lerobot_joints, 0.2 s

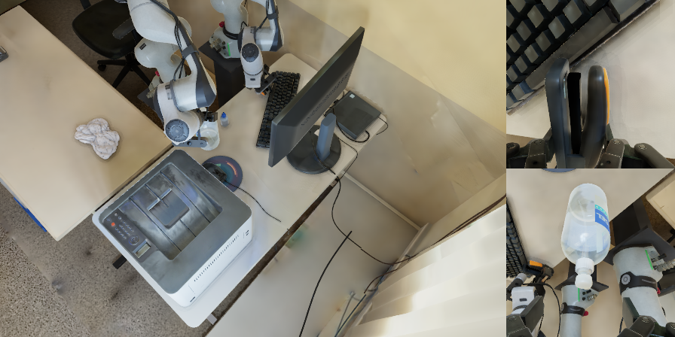R joints 1 -4 -33 -124 11 79 17, 307 -326 288, -44 53 -72, -77 -64 0, 88. L joints 0 1 -32 -165 20 145 -44, 234 97 30, -16 32 -93, -13 -95 -30, 51. Camera 1007 -816 1449, -30 35 -89, 75 67 0
{"right_j1.pos": 0.8, "right_j2.pos": -3.7, "right_j3.pos": -33.3, "right_j4.pos": -123.9, "right_j5.pos": 11.5, "right_j6.pos": 78.5, "right_j7.pos": 16.9, "right_grip.pos": 100, "left_j1.pos": 0.2, "left_j2.pos": 0.7, "left_j3.pos": -32.4, "left_j4.pos": -164.6, "left_j5.pos": 19.6, "left_j6.pos": 144.9, "left_j7.pos": -44.1, "left_grip.pos": 58}

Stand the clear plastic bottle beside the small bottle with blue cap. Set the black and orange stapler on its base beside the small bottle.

{"right_j1.pos": 0.8, "right_j2.pos": -3.7, "right_j3.pos": -33.3, "right_j4.pos": -123.9, "right_j5.pos": 11.5, "right_j6.pos": 78.6, "right_j7.pos": 16.9, "right_grip.pos": 100, "left_j1.pos": 0.2, "left_j2.pos": 0.7, "left_j3.pos": -32.4, "left_j4.pos": -164.6, "left_j5.pos": 19.6, "left_j6.pos": 144.9, "left_j7.pos": -44.1, "left_grip.pos": 13}
